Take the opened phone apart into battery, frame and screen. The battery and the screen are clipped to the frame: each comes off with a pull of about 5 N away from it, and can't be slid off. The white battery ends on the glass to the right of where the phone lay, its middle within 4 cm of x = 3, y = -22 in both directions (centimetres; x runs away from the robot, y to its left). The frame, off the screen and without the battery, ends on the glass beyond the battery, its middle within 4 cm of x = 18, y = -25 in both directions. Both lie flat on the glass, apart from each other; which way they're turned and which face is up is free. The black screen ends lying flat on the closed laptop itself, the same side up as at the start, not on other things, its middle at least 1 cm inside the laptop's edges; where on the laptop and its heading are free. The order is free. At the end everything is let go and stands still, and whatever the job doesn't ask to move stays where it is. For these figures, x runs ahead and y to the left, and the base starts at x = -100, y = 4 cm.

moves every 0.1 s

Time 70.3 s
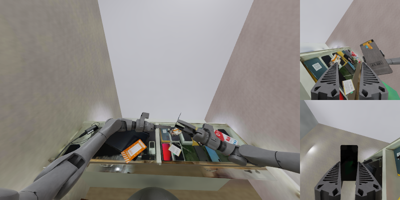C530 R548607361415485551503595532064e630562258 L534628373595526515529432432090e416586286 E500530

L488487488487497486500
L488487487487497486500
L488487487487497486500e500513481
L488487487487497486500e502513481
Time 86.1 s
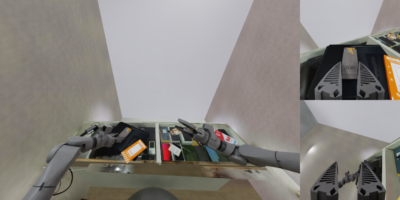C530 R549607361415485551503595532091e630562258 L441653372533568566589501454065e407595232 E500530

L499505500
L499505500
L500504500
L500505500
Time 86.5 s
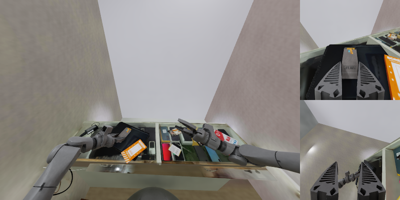C530 R549607361415485551503595532091e630562258 L441654372533568566589501454065e407595232 E500530

L500500500
hold
L500500500
hold
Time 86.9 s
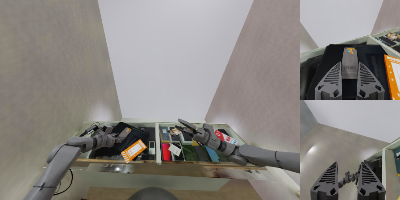C530 R549607361415485551503595532091e630562258 L441654372533568566589501454065e407595232 E500530

hold
L500500501500500500527
L500500501500500500527
L500500501500500500519
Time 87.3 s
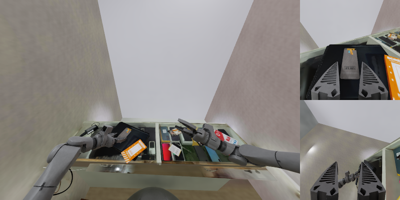C530 R549607361415485551503595532091e630562258 L441654372533568566589501454089e407595232 E500530

hold
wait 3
L499499499
L499496498
L498487496
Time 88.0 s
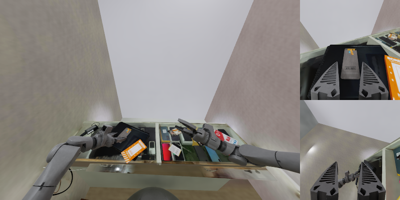C530 R549607361415485551503595532091e630562258 L440652372532568566589501455090e407595232 E500530

L498480493
L497471489
L496465486
L497468488
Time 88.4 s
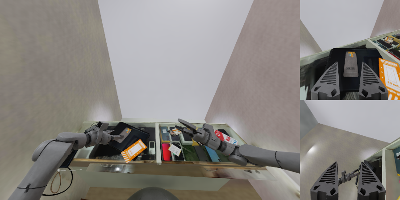C530 R549607361415485551503595532091e630562258 L438640368532568566589501455090e404593230 E500530

L499475490
L501487494
L502496497
L502500498
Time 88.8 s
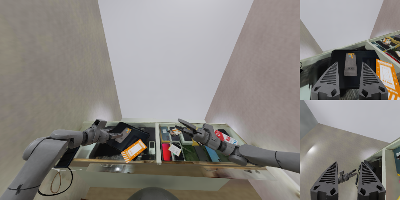C530 R549607361415485551503595532091e630562258 L438636367532568566589502455090e403591230 E500530

L502500498
hold
hold
hold
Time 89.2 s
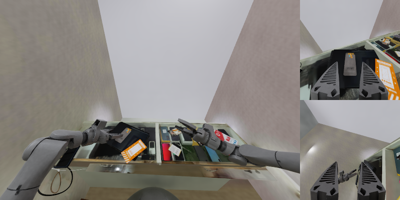C530 R549607361415485551503595532091e630562258 L438636366533568566589501455090e403591230 E500530

hold
hold
hold
hold
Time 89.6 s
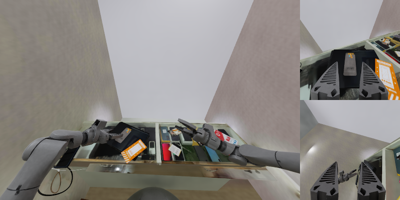C530 R549607361415485551503595532091e630562258 L438636366533568566589501454090e403591230 E500530

hold
hold
hold
hold
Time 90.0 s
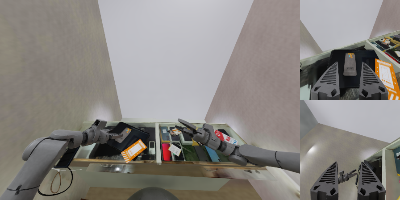C530 R549607361415485551503595532091e630562258 L438636366533568566589501454090e403591230 E500530

done
